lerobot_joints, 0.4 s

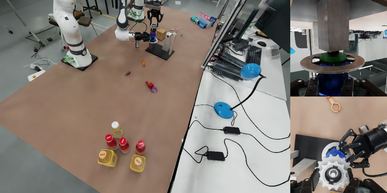R joints 62 22 -14 -93 4 114 134, 434 -21 256, 0 -1 -100, -100 -5 0, 58. L joints -85 66 13 -72 70 87 45, 433 -22 141, 88 48 0, -48 88 0, 40. Camera 834 -1081 767, -20 53 -83, 89 44 6
{"right_j1.pos": 61.6, "right_j2.pos": 22.0, "right_j3.pos": -14.3, "right_j4.pos": -92.5, "right_j5.pos": 4.1, "right_j6.pos": 114.0, "right_j7.pos": 134.2, "right_grip.pos": 64, "left_j1.pos": -84.8, "left_j2.pos": 65.7, "left_j3.pos": 13.0, "left_j4.pos": -71.8, "left_j5.pos": 70.0, "left_j6.pos": 86.7, "left_j7.pos": 44.6, "left_grip.pos": 44}

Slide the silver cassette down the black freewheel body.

{"right_j1.pos": 61.3, "right_j2.pos": 23.8, "right_j3.pos": -14.0, "right_j4.pos": -92.6, "right_j5.pos": 4.6, "right_j6.pos": 115.4, "right_j7.pos": 133.0, "right_grip.pos": 21, "left_j1.pos": -84.8, "left_j2.pos": 65.7, "left_j3.pos": 13.0, "left_j4.pos": -71.8, "left_j5.pos": 70.0, "left_j6.pos": 86.7, "left_j7.pos": 44.6, "left_grip.pos": 0}
